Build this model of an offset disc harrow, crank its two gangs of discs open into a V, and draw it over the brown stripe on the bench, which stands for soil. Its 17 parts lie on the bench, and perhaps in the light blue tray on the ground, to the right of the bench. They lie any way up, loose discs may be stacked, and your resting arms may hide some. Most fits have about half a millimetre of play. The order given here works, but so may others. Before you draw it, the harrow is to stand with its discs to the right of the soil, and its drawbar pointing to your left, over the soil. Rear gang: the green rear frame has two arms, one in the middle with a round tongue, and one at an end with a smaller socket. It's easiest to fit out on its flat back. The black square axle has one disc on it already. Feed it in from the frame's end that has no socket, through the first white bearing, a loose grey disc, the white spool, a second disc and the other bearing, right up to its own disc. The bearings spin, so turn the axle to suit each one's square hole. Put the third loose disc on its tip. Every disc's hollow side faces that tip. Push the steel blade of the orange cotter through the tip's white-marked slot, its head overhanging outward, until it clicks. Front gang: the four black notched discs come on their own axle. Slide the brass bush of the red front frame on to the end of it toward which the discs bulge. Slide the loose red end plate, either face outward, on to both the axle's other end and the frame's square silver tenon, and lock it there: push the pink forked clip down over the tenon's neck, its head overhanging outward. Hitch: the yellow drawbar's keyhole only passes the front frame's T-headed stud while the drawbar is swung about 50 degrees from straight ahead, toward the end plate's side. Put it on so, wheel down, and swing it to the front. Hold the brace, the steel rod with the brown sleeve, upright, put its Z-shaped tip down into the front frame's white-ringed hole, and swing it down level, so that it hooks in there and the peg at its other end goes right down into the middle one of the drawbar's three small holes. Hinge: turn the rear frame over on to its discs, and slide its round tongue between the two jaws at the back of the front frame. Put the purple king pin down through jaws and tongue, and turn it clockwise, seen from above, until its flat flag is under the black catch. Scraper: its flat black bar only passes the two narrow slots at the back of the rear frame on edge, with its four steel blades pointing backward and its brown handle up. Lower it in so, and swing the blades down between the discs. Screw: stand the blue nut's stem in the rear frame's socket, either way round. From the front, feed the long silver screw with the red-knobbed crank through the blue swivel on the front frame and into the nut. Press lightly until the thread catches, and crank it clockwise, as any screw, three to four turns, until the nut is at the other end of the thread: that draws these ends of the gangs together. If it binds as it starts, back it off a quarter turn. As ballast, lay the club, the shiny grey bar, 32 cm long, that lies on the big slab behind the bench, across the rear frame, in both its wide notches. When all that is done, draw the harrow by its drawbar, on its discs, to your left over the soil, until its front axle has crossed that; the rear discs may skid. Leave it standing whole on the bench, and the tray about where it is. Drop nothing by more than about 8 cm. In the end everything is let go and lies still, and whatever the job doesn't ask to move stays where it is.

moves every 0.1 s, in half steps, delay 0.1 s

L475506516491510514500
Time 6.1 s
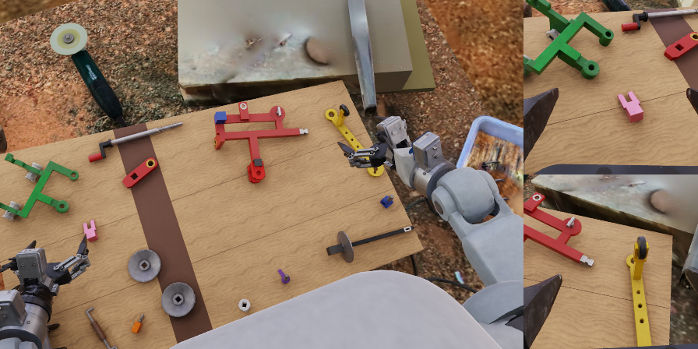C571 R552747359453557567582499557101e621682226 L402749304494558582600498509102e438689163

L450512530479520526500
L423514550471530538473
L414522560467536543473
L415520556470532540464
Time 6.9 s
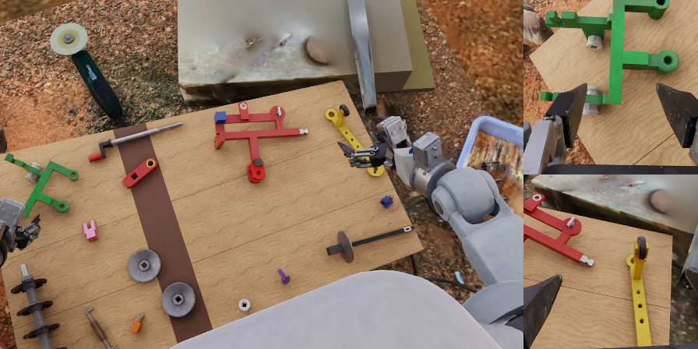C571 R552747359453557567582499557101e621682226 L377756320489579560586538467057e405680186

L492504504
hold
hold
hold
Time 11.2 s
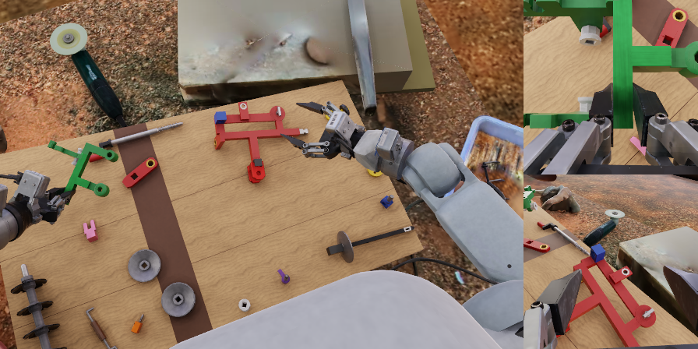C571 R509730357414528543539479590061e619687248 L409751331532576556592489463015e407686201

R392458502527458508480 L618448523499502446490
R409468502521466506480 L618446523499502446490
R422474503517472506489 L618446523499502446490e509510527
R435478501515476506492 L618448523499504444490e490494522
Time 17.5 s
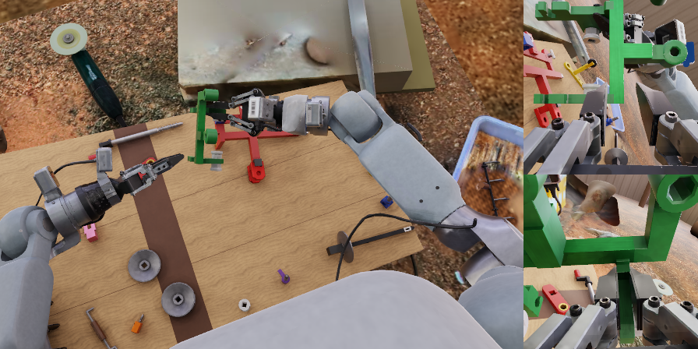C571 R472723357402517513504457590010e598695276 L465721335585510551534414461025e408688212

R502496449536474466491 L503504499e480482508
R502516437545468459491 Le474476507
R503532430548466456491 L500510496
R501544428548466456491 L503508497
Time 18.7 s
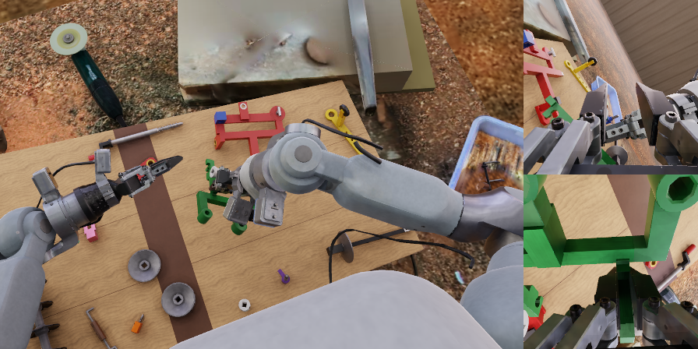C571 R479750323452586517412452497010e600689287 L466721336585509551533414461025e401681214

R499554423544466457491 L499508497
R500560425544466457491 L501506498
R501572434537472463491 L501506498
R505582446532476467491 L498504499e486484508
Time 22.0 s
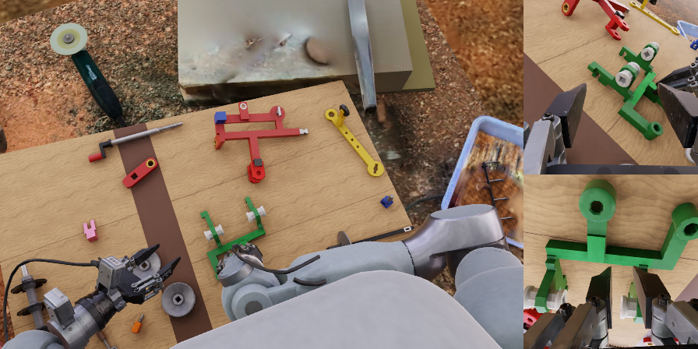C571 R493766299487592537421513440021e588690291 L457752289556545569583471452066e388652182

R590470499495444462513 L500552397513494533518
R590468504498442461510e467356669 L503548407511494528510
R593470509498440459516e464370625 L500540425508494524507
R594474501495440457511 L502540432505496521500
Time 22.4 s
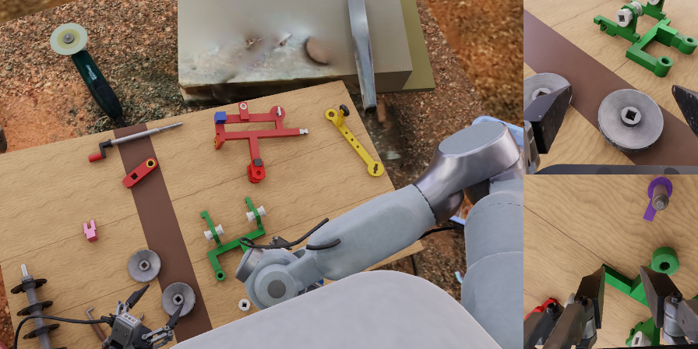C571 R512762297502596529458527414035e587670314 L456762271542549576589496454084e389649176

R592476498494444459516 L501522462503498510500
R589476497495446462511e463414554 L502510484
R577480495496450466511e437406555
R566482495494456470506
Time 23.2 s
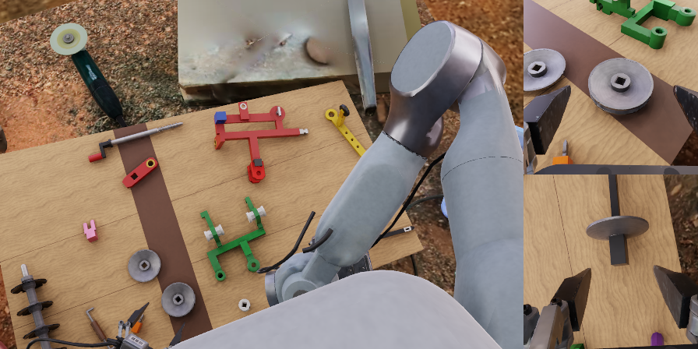C571 R539757295526592530523525406056e565640332 L455765267539550577589501454085e390650175

R501496498 Le505502491
R500496496
R499498497
R499498497
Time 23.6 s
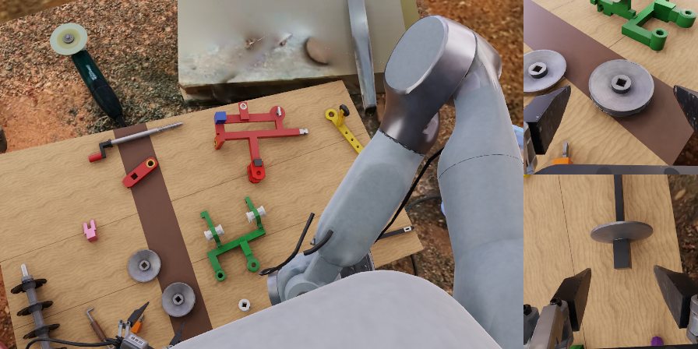C571 R539757295526592531524525406056e563638333 L455764267539550577589500455085e391650174

R499498497
R499496497
R499496497
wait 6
R502520505499500497482 L508520514502504501500
R505534508498500495482 L514538525502506501500
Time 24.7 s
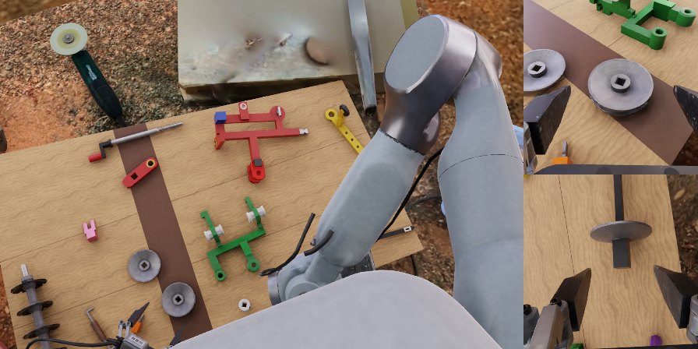C571 R539757295526592530524524406054e562638333 L456765267540550577589501454085e391651174

R509534510500500496487e461494501 L507536528501504503500
R509532510501500498489e451486501 L504526525
R507528515501500498492 L506518524
R508526514501500496494 L509512521
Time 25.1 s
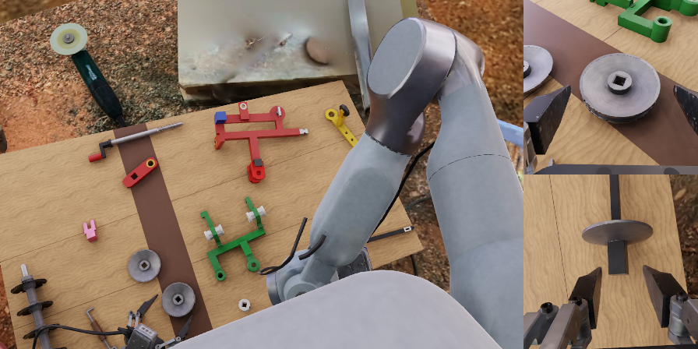C571 R541764297528592529524522406033e556637332 L459772272541550576587501451085e394658174

R505520508e456488498 L503508514
R507518503e449482498 L501504509
R506512513 L500502506
R507514511 L500502504
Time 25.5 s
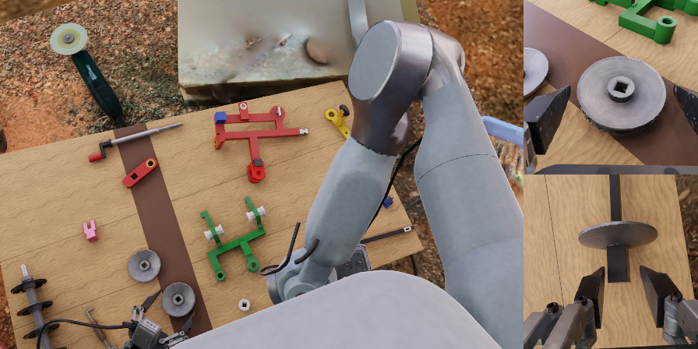C571 R542768298529591529525522406032e550636332 L460773274541550576587502452085e395661175

R504516506 L500502504
R506514502e480496497
R506510502e477492498 L501500503500502500460
R502506507 L499500502500502500460
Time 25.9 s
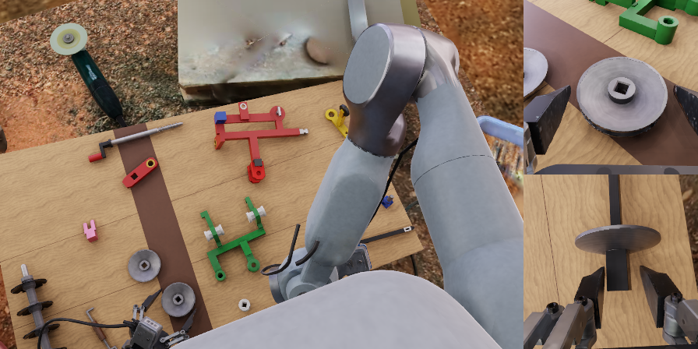C571 R542770298529591529525522406032e549636332 L460773274542550576587501451075e396661175

R502504505500500500469 L499500502500500500460
R499504502500500500468 L497500501500500500460
R501502503500500500479 L497500501500500500460
R501502503500500500481 L497500501500500500460
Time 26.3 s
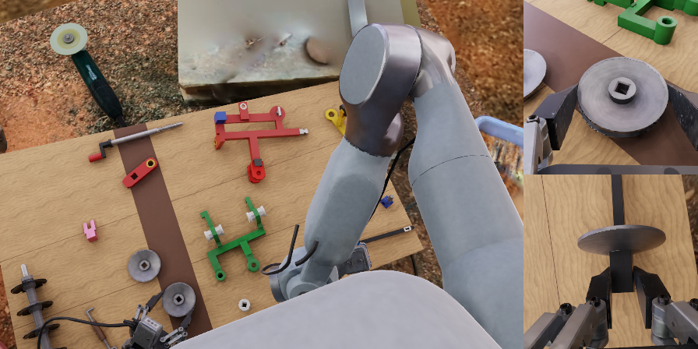C571 R543770298529591529525522406019e548636332 L460773274542550576587501451072e395661175

R501502503500500500481
R501502503500500500481
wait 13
R503478503 L502478501
R507458505 L502456501501498498490
R538442506499508502490 L511426511493488491490
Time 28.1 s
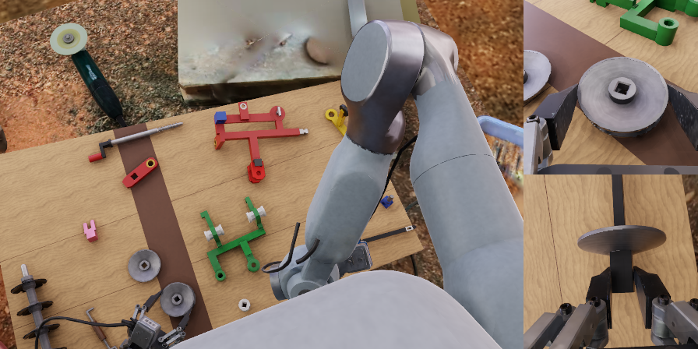C571 R543767299529591529524522406019e551631333 L459770274541550576587501451072e394658175

R566438506496514505490 L519410518487480484490
R597430509496520505490e585394508 L537398533478470473490
R607424510495522507490e589372495 L545404538470458465490
R613422517493530508490 L551428547470454461490
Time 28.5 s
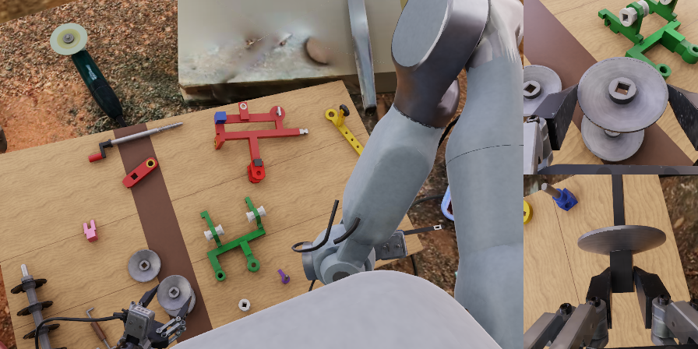C571 R560754302528593523511521403019e568613332 L461755279531558575595480476072e391651175

R614422519492538510490 L553458546468454460490
R589440529491552514490e634360428 L546478547467454462490
R567456532489564517490e613384416 L544480553470452461490
R541472550491566518490 L541484551469452463490e559592492
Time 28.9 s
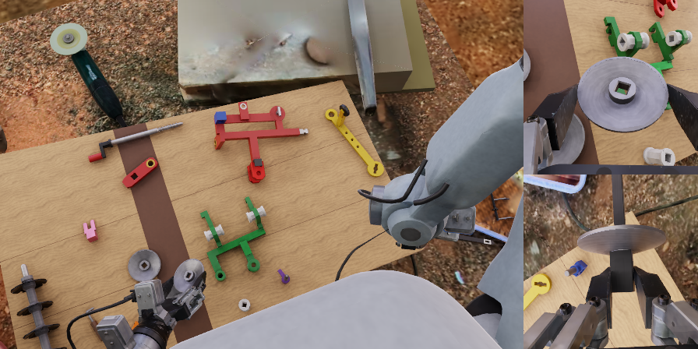C571 R579742306523597505474511404019e593589322 L470752287523570567586453519072e396660175

R529484549491566518490 L541484551467452462490e571600499
R519492552491566518490 L536484552467450462490
R516496549491566518490 L535486554469452463490
R513498550491566518484 L534486553469452463490
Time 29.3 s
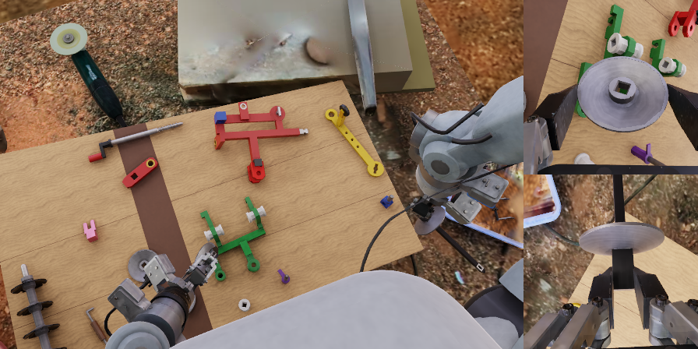C571 R583740313508599488432496427017e610582309 L478751295522581555557444559072e410679178

R514500548491566518484 L530492552466450464490
R513500550489564517484 L529492554466450464490
R512500547489564519490 L530494552466450464490
R514498548489566517490 L528496551464448465490e590562568
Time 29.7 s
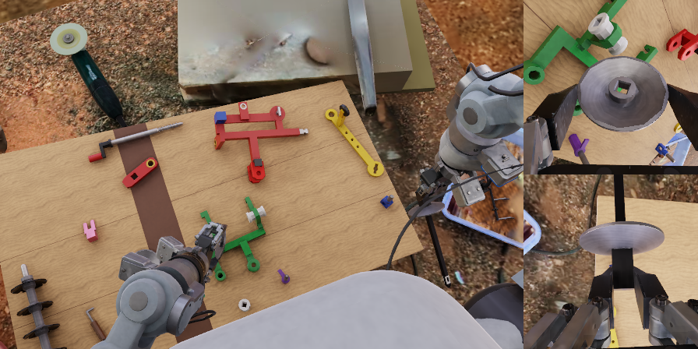C571 R584741320486597480408480467017e619585303 L484751303527587541516454587072e426695188

R515500544489566517490e525518484 L529498549465448463490e580550571
R513500545489564517490e519518488 L529510549468452465490
R516502542487564517490 L523526543467456468490
R513504539487564519490 L520542533474464473490e531514544
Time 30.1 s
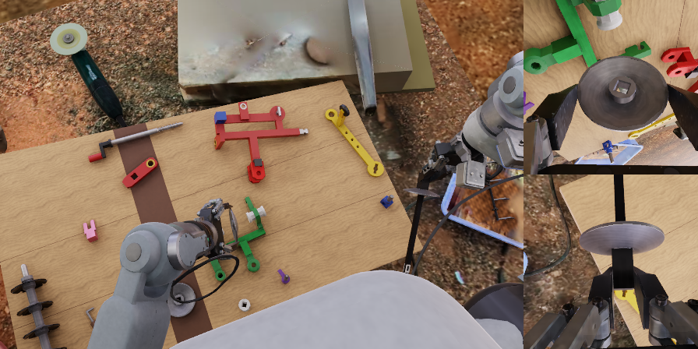C571 R586740328464592483407466515017e627591298 L491753311538588530475479595072e439704199

R509508540489566519490e571568437 L515550529480470480490e514506531
R489516541489566519490e547556460 L505554515486482491490
R475522540489564519490 L505546508494492493490
R446546531490556515490 L501538503
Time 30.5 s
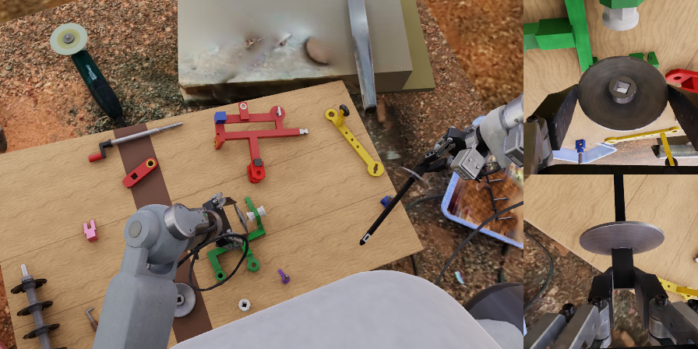C571 R583743335446584497431457559017e635603292 L493763315542586527461490592072e443705204

R419570521491548514490 L498536499e489498500
R398574509491534512490 L502518501e482496504
R395574501495524509490 L498508499
R407566493495516507490e440542580
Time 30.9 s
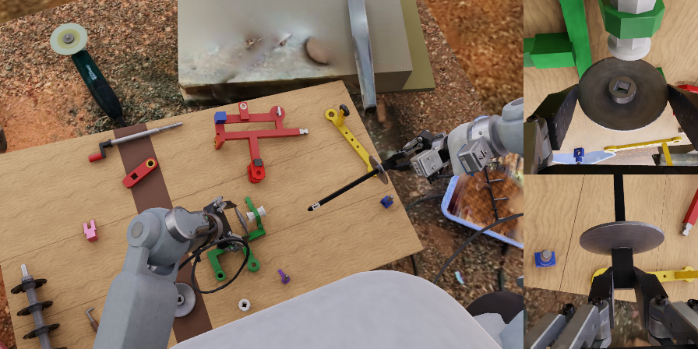C571 R566758341441580511454455577017e632613299 L493767314543586527460491591072e442705204

R424558486493512506490
R445544494494510504490
R455532500497508503490 Le487496506
R477516500 Le487496506
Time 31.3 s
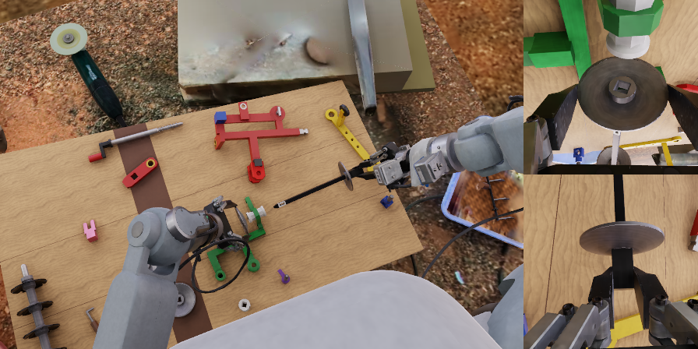C571 R555766339439578513462457582017e624619310 L493767315543586527460491591072e442705204

R488504498
R495500502
R495500502
R495498502
R494498500
R494498500
R494498500
R494498500
R494498500
R494498500
R496498500
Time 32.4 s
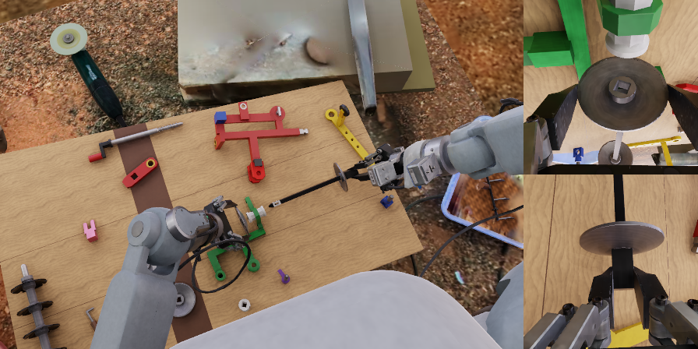C571 R553768339439578513463457582017e622621311 L493767315543586527460491591072e441705205

hold
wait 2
R493498497498494506490 L502498501498502499490
R482498496497488514490 L506498502
R493500502498492510490 L506500502496502499490
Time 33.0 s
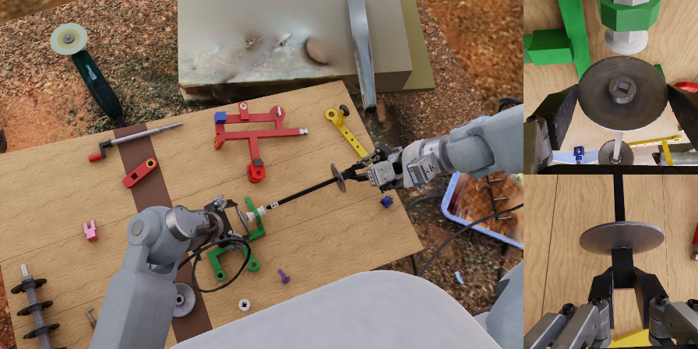C571 R550767338434575509462456581017e621622312 L494766315543586526461491592072e440705206

R505504504 L509500499
R500502500 L506500502
R493502495 L504502500e490498509
R491500495 Le488496508
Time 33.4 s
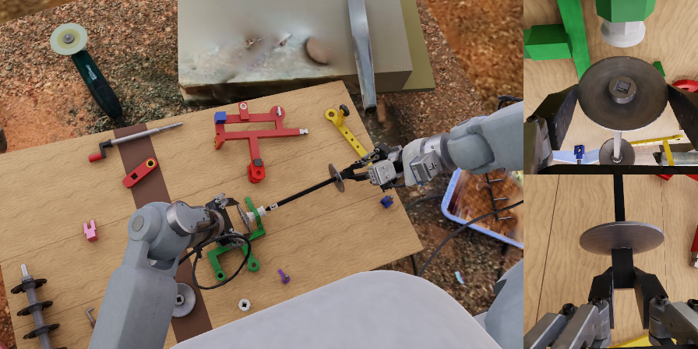C571 R550767339434574509461456581017e620623313 L495766315544586525461493592072e440705207

R489500494
R489500496
R489500496e507504494
R489500494e509504493
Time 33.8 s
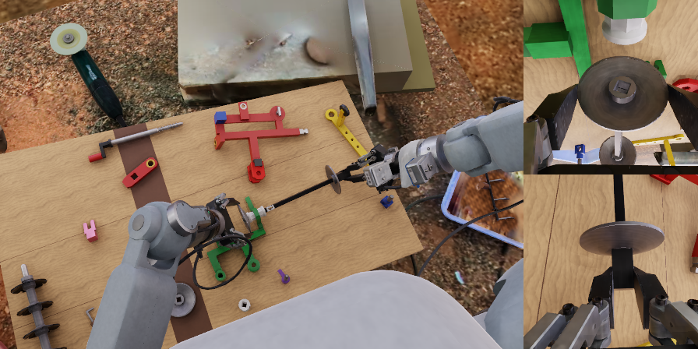C571 R548767338434574509461456581017e620623313 L495766315544586525461493592072e439704207

R492500493
R495500496
hold
hold
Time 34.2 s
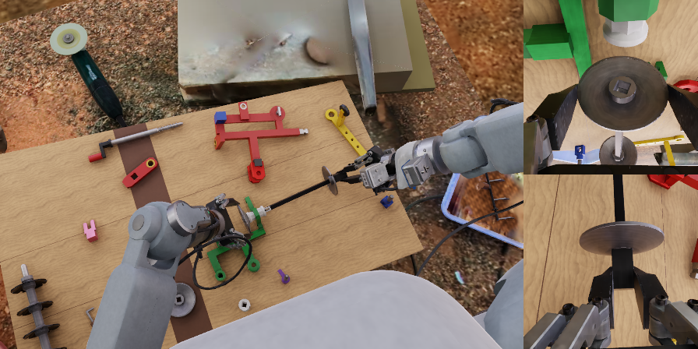C571 R547767337433574509461456581017e620624313 L495767315544586525461493592072e439704208

hold
R492502493 L500500500496502499490
R481500489 L500498500494502498490
R473500486501500498490
R473500486
R481498489
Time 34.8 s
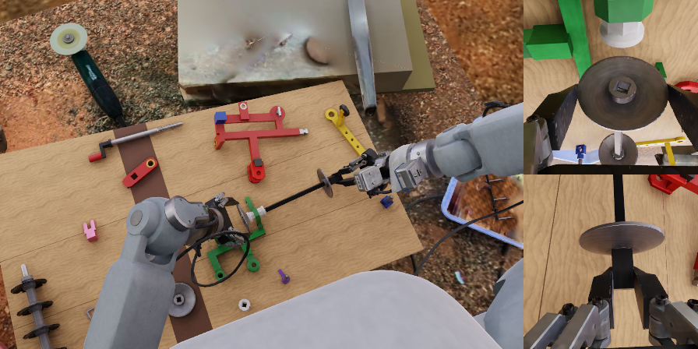C571 R543767335434575509461456581017e620624313 L494766315544587523462495592072e438704209

R486498493
R488500493
R485500494
R486500493
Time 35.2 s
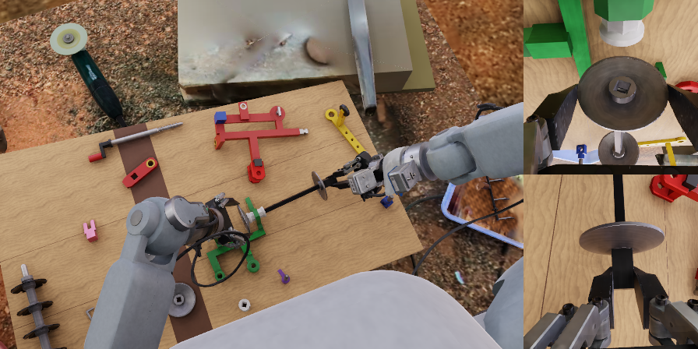C571 R540767334434575509461456581017e619624314 L495766315545587522462496592072e438704209

R488500493
R486500493
R490500492e504506495
R496500494e507504494
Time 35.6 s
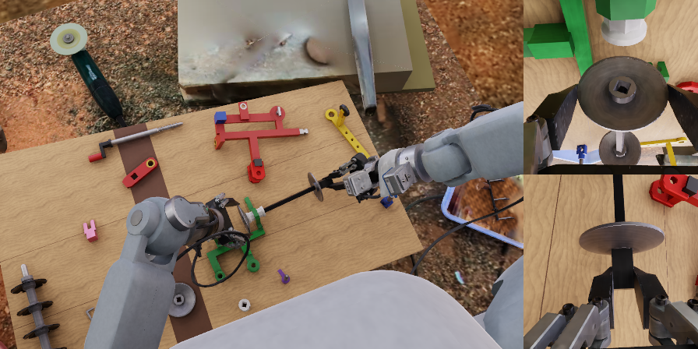C571 R538767333434575509461456581017e618625314 L495767315545587522462496592072e438704209

hold
hold
hold
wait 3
L500500500500500500514
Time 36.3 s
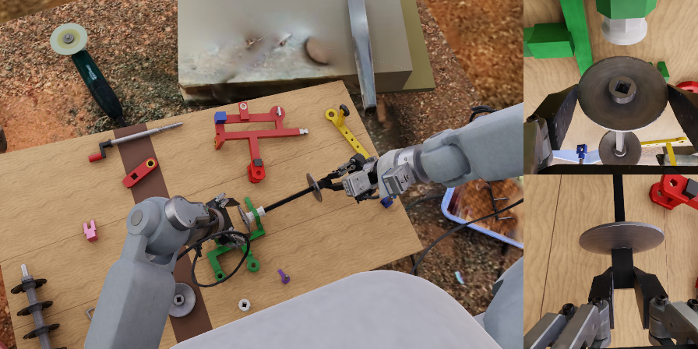C571 R538767333434575510461456581017e619625314 L495766315545587522462496592072e438704209

L500500500500500500510
L500500500500500500509
hold
hold
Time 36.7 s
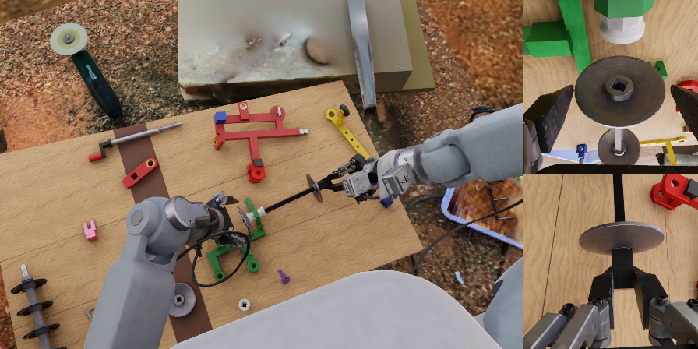C571 R538767333434575509461456581017e619625314 L495766315545587522462496592081e438704209

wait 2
L491486495
L484470492
L477462483501498498500
L479462477
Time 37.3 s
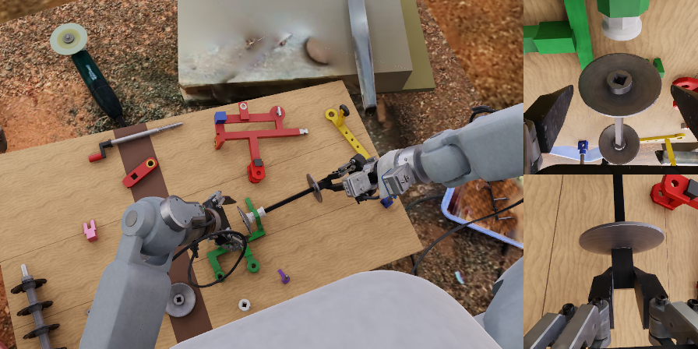C571 R538767333434575509461456581017e619625314 L493763314545586522462496592081e437704207

L484484439503494493500
L492500407505492487500
L494516378501490485489
L494512378502490484489
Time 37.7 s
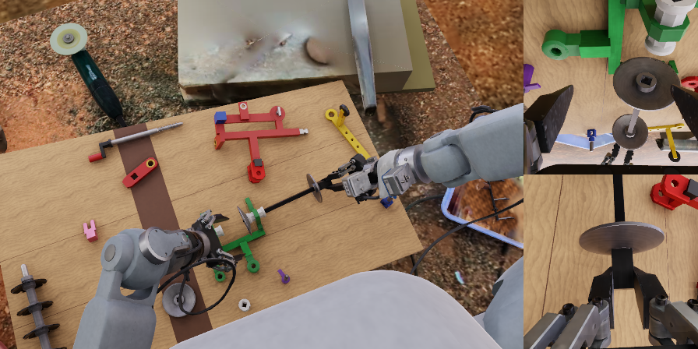C571 R538767333434575509461456581017e619625314 L490760299550582528457496590078e437699187

L494512380502490484483e553452353
L490514383501490485489e566446363
L497510401501490485488
L493510416502490490493
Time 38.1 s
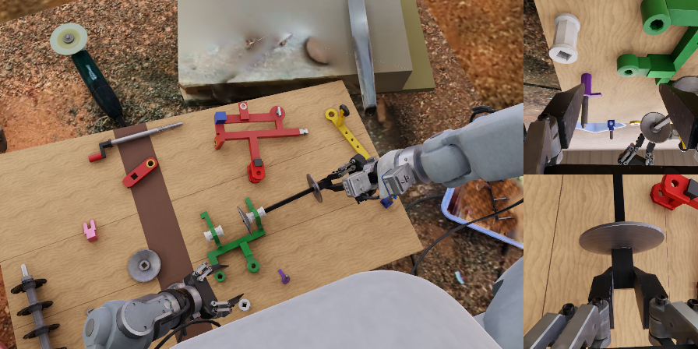C571 R538767333434575509461456581017e619625314 L490762277558575533451499587061e445691163

L493508433501494492495e552460436
L496508441498496493500e559472451
L497506469
L497504484
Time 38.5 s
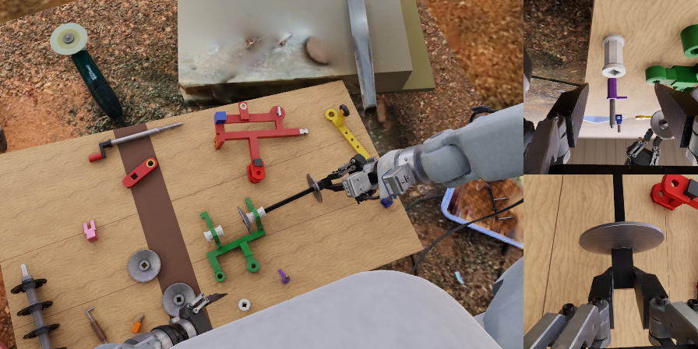C571 R538767333434575509461456581017e619625314 L489763267560572536448501585056e453684152

L501502496
L501502496
hold
hold
L501502496
L501502496
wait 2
L510518502500496500483
L517534506501492498482
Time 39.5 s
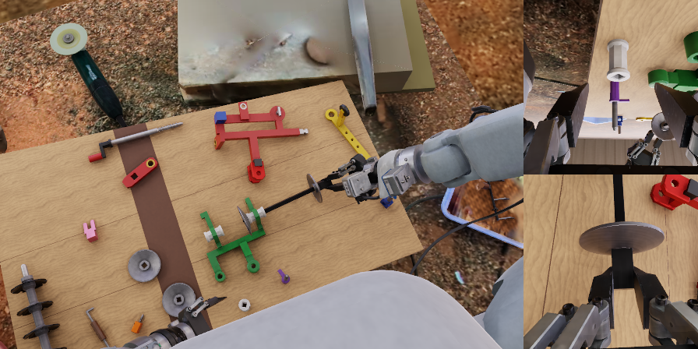C571 R538767333434575509461456581017e619625314 L489764267559572537447500585051e454684151

L518528503501492498487
L512524502500494500491e531506503
L513522505500496500494e528508506
L512522507
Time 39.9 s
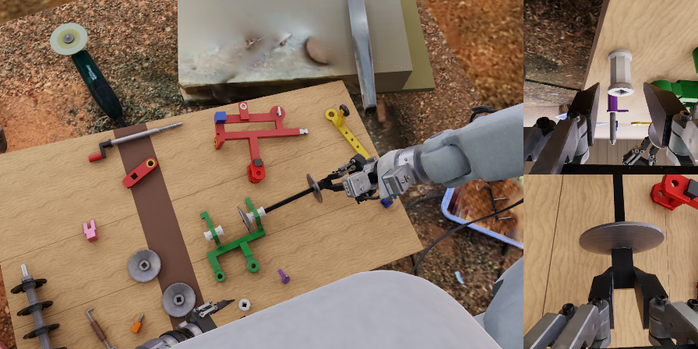C571 R538767333434575509461456581017e619625314 L492769268558571539443501582035e459685152

L508514507500498500500
L507510509
L507510509
L509510510
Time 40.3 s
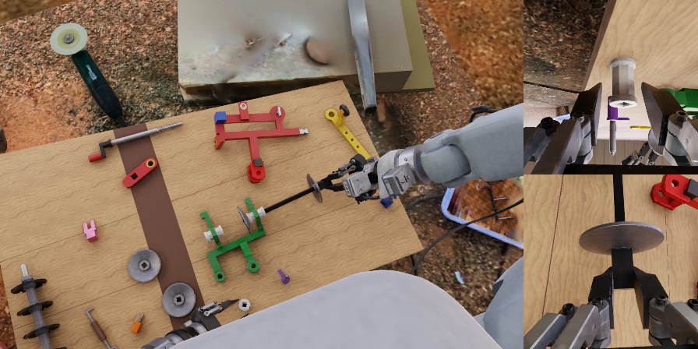C571 R538767333434575509461456581017e619625314 L493772269558571540442501582034e461686153

L509510510
L506506507
L504504506e487502501
L504504506e487502501
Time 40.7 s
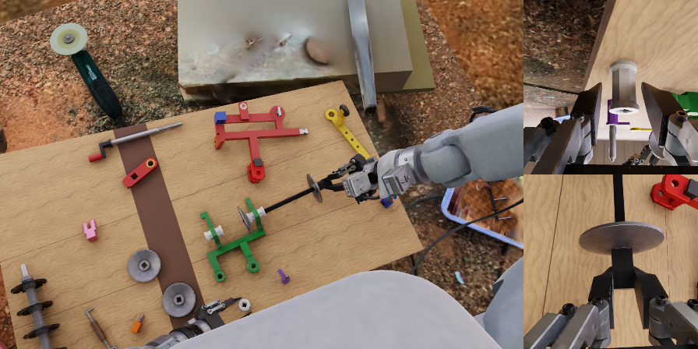C571 R538767333434575509461456581017e619625314 L495773270558571540442501582034e461687154

L503504503500500500466
L501502503500498500466
L499500504500498500477
L501500503500500500482
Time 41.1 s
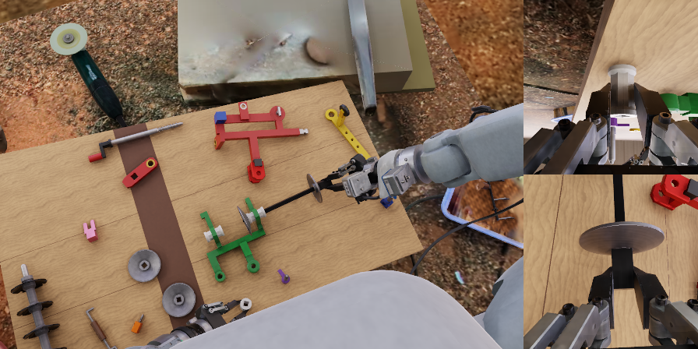C571 R538767333434575509461456581017e619625314 L495774270558571540442501582019e460687154

L502500501500500500482
L502500501500500500482
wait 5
L499478504502502501490
L499456504504504501490
L497438514521520508490
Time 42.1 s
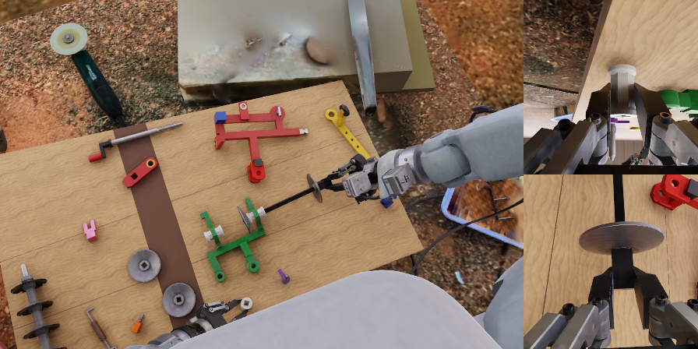C571 R538767333434575509461456581017e619625314 L495770271558571540443500582019e458687154

L493436525534534513490
L492450533543546516490
L494462538549552518490
L492482538551552519490e439514537
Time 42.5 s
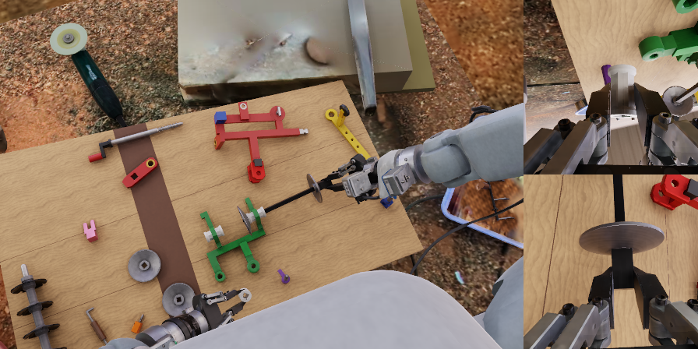C571 R538767333434575509461456581017e619625314 L495759277563565542472469591019e448687157

L493494536549552518490e439516543
L491500535546550519490
L490498537548550520490
L493498536549552518490e416504565
